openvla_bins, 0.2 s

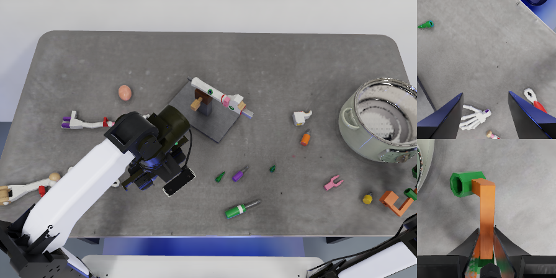R 612 142 907, -4 16 99, 72 69 -8, 12. L -111 73 736, 1 33 94, -78 59 -20, 45. Camera 928, 2 -43 -90

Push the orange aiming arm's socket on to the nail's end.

93 128 110 115 121 157 0 152 120 121 175 122 135 130
